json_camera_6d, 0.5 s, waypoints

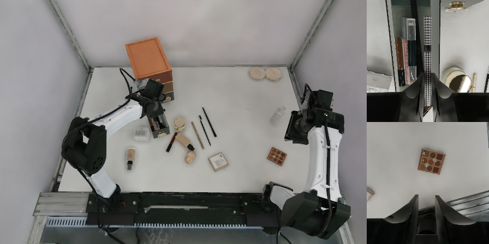R 399 60 824, 15 12 98, 94 28 -18, 23. L -117 -45 1001, 0 -10 99, 92 -38 -4, 9. Camera 940, -1 -51 -86
{"right": {"position": [0.399, 0.060, 0.824], "rotation": [0.300, -0.952, 0.068, 0.941, 0.284, -0.183], "gripper": 0.023}, "left": {"position": [-0.117, -0.045, 1.001], "rotation": [-0.382, -0.919, -0.097, 0.924, -0.381, -0.036], "gripper": 0.009}}

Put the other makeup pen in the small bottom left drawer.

{"right": {"position": [0.399, 0.060, 0.824], "rotation": [0.300, -0.952, 0.066, 0.941, 0.284, -0.183], "gripper": 0.023}, "left": {"position": [-0.115, -0.039, 1.018], "rotation": [-0.386, -0.916, -0.107, 0.922, -0.384, -0.042], "gripper": 0.000}}
